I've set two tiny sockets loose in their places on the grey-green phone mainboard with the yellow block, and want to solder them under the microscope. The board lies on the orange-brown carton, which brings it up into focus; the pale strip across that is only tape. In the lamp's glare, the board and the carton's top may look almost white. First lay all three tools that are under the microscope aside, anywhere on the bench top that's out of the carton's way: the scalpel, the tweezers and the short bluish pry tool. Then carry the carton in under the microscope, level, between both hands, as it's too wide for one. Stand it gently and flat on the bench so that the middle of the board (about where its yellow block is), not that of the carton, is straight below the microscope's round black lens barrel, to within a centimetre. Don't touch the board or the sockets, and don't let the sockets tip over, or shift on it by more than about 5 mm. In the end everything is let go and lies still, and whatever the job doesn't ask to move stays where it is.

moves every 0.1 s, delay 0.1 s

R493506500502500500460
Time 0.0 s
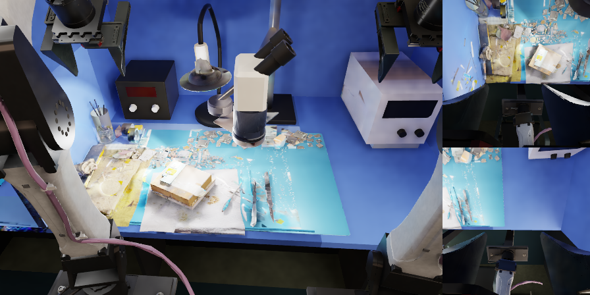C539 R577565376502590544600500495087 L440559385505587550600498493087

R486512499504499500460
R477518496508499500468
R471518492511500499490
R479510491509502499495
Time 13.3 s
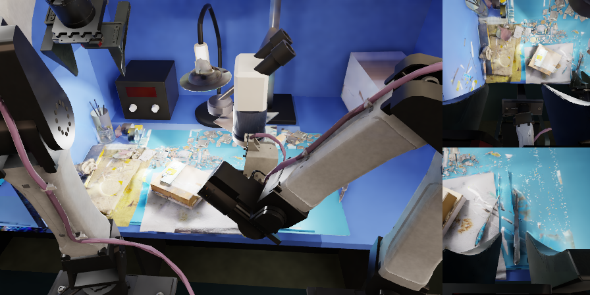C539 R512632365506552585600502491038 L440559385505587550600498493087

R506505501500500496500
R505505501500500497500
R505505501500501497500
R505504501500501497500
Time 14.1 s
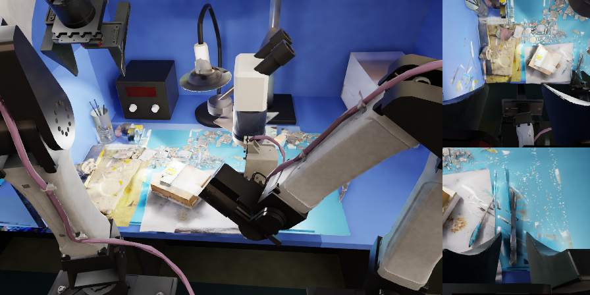C539 R513634365508553585600499491038 L440559385505587550600498493087

hold
hold
hold
hold
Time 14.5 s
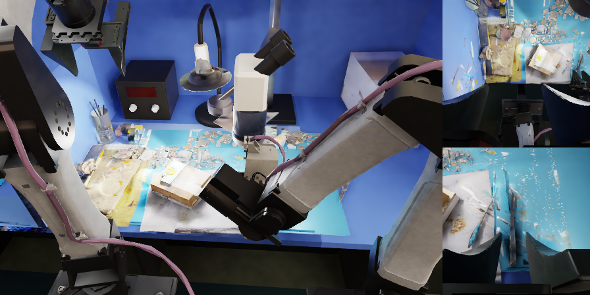C539 R514633365508552585600499491038 L440559385505587550600498493087

hold
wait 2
R499505500500500500494
R499510500500500500494
R499511500499500500488
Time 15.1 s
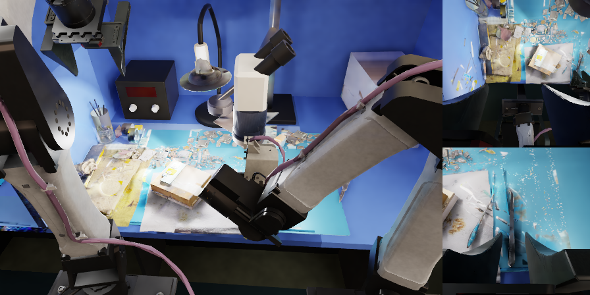C539 R514634365509552585600498491034 L440560385505587550600498493087

R501509499499499500488
R500509497498499500488
R500509496497498500488
R499497495496498500489
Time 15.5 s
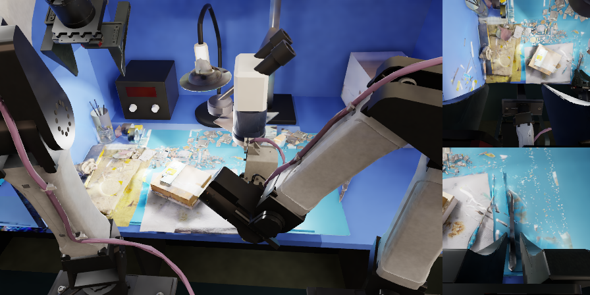C539 R514634366510549586599499489018 L440560385505587550600498493087

R498484494496498500492
R498477495497498502494
R492472500500498507495
R502474506503500508495
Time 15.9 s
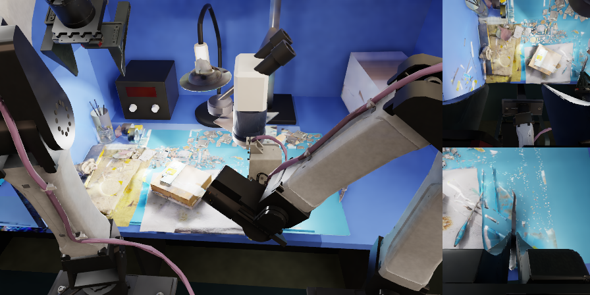C539 R518632364513552584599492490008 L440560385505587550600498493087

R517479508504502507495
R522487507503502504504
R529495509501502500500
R531497514500502499500
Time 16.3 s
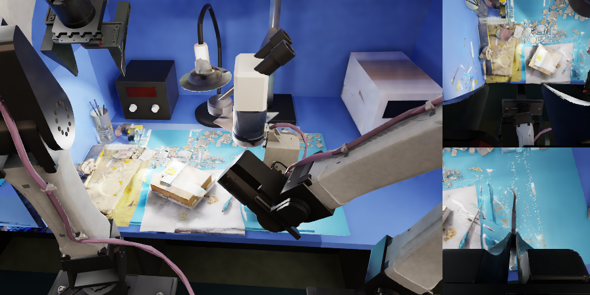C539 R523626366513549586599500486008 L440560385505587550600498493087

R536497516499502499500
R535498518497500498500
R532499520496499498500
R528500519495498498500
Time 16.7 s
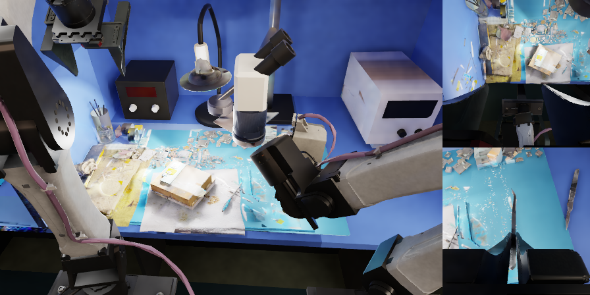C539 R535625371519548586597501478008 L440560385505587550600498493087

R527503518495497498500
R527505518496497499500
R525506516496496500500
R515506510496495499500
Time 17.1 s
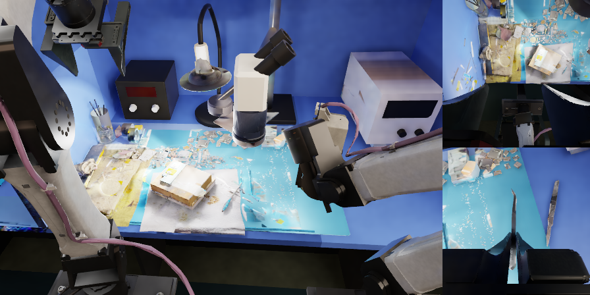C539 R548624378525550583596500471008 L440560385505587550600498493087

R509510507497494499500
R508512506498494500500
R510513504497495500500
R508512502497495500500
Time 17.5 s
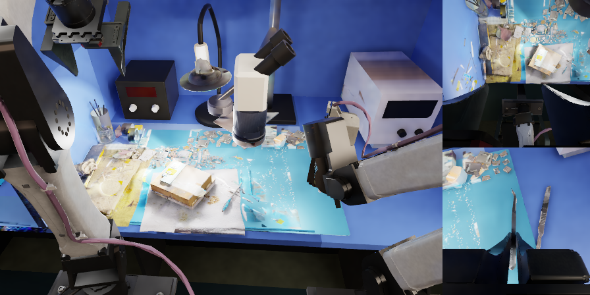C539 R555626381526550582595500470008 L440560385505587550600498493087

R502507502499495500500
R498508501499495500500
R496509501499496500500
R497510501499497500500
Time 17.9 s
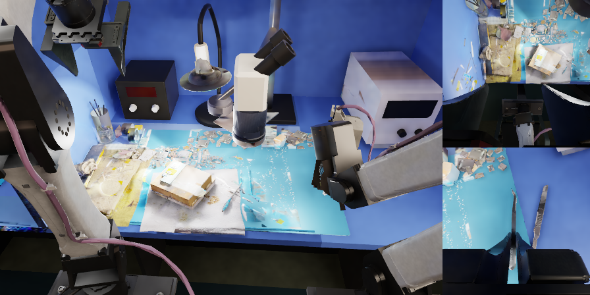C539 R557629382525551582596499471008 L440560385505587550600498493087

R497510500499497501500
R497509500500497501500
R497508500500497501500
R498506500499497501500
